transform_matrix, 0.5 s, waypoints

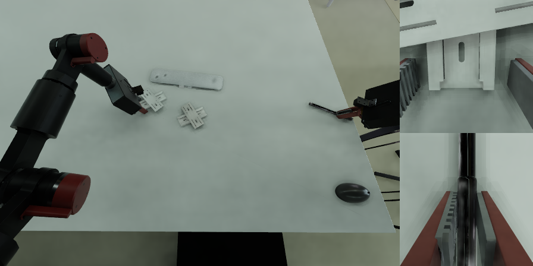R 557 -375 15, 19 39 -90, 90 -44 0, 12. L 598 390 15, 13 -22 -97, -86 -51 0, 57. Camera 265 159 561, 37 0 -93, 0 -100 0
right matrix: 0.397 0.897 0.193 0.557 0.809 -0.442 0.387 -0.375 0.433 0.002 -0.901 0.015; gripper: 0.012
left matrix: 0.494 -0.860 0.129 0.598 -0.832 -0.511 -0.216 0.390 0.252 -0.001 -0.968 0.015; gripper: 0.057

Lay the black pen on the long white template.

right matrix: 0.348 0.922 0.173 0.546 0.833 -0.388 0.393 -0.330 0.430 0.008 -0.903 0.049; gripper: 0.000
left matrix: 0.424 -0.891 0.160 0.583 -0.838 -0.453 -0.304 0.348 0.344 -0.005 -0.939 0.050; gripper: 0.037
